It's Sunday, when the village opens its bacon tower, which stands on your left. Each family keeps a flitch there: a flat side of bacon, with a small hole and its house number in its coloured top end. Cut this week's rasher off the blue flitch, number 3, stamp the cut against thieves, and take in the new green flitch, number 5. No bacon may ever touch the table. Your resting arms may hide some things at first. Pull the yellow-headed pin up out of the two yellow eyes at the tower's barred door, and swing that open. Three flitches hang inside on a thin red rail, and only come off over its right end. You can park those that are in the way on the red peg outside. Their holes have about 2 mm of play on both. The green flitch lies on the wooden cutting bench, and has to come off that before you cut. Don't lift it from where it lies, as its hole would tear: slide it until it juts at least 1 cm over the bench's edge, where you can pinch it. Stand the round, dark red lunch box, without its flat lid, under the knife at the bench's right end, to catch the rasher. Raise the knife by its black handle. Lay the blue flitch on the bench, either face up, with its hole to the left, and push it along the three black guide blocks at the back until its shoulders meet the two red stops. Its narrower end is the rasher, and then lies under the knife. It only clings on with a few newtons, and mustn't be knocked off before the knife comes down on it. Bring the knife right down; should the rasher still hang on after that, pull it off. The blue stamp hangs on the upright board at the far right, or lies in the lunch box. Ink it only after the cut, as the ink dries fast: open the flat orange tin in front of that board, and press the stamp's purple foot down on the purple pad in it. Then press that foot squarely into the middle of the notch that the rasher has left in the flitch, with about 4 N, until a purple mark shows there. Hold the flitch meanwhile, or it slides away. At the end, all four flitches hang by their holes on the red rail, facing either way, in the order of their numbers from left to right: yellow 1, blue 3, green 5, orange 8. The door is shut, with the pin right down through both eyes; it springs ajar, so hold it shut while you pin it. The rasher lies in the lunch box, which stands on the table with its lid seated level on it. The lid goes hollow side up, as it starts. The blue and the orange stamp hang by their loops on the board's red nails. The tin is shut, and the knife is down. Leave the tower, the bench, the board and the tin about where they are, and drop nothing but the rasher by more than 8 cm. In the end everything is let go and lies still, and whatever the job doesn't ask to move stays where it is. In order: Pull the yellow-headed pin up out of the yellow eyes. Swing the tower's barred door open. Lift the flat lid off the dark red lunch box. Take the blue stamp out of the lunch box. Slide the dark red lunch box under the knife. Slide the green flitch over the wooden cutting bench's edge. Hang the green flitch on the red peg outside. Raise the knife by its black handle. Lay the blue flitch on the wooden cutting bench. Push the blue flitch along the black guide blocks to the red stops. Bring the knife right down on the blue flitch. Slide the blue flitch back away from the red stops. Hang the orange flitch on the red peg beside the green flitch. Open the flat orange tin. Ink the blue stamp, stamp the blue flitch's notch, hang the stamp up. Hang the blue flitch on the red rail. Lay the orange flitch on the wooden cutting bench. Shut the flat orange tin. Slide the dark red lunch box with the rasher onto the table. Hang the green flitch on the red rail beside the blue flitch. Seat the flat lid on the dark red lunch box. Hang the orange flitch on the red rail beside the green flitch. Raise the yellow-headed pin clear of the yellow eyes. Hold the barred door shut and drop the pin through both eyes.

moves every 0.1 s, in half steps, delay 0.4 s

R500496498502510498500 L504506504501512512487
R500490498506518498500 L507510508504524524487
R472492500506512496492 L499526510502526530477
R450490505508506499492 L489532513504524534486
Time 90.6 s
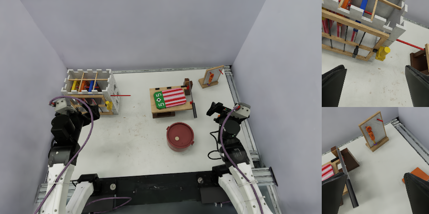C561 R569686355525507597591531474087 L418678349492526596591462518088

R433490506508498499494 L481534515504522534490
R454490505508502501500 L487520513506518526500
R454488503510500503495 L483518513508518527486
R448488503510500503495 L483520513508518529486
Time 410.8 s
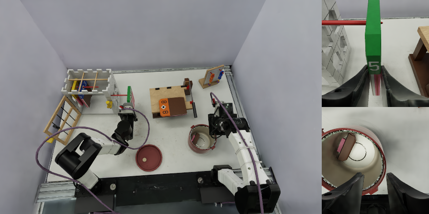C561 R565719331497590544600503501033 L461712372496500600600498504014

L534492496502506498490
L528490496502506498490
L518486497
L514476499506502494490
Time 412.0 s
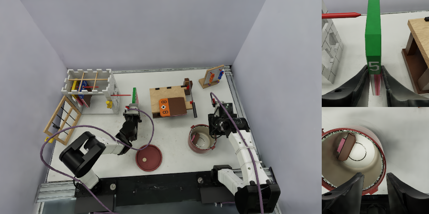C561 R565719331497590544600503501033 L466715371499502600600500501014

L498486500
L498490500
hold
L498504500
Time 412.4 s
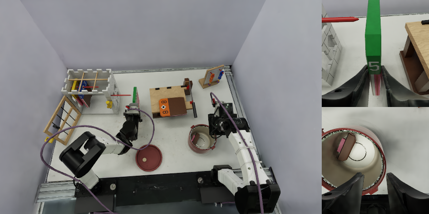C561 R565719331497590544600503501033 L467713371500500600600498500014

L498506500
L498506500
L498506500
L498506500
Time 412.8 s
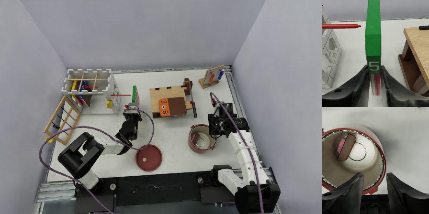C561 R565719331497590544600503501033 L467711371500499600600497500014

L500506500
L500506500
L500506498
L500506500
L501514484492500505490
L500524470485502509490
L500526440479506511490
L495528416473506512490
L488534413473504512490
L482534411473502512490
L476542410471502514490
L472546412471502516490
L466538410473504516490
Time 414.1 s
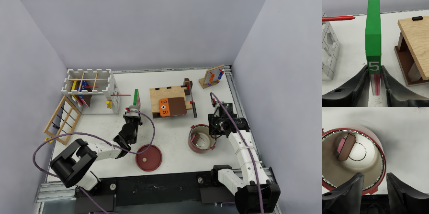C561 R565719331497590544600503501033 L469709362506505600600499495014

L458538409473504518490
L459544423475502520490
L444544430477504521490
L432546434477506523490
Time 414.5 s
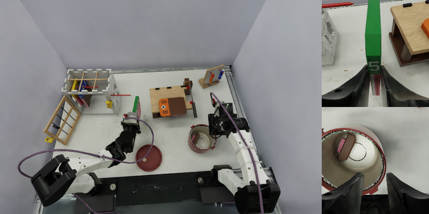C561 R565719331497590544600503501033 L469707350511512599599499489014

L437550446479506523490
L433548450479512521490
L431554453477516521490
L440568462475514522490
